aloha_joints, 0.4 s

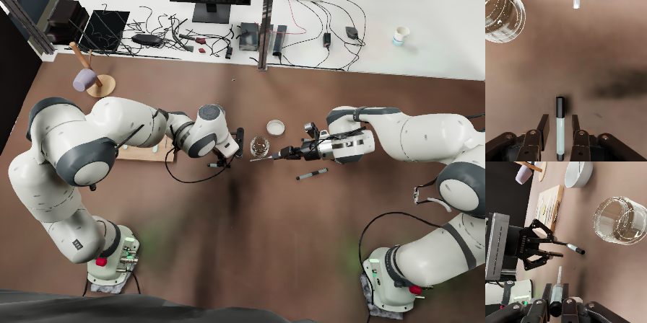R joints 25 11 12 -140 107 133 -73, 361 -75 166, -2 89 -45, 23 -44 -87, 14. L joints -42 16 -5 -133 -5 153 48, 369 133 73, 0 -11 -99, -100 -2 0, 29. Camera -146 23 1168, 43 3 -90, 8 -100 1
[-0.735, 0.284, -0.086, -2.322, -0.093, 2.679, 0.830, 0.33, 0.432, 0.184, 0.213, -2.440, 1.862, 2.315, -1.266, 0.16]

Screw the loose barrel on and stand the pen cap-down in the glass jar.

[-0.747, 0.293, -0.046, -2.339, -0.018, 2.662, 0.790, 0.32, 0.432, 0.184, 0.213, -2.440, 1.862, 2.315, -1.267, 0.00]
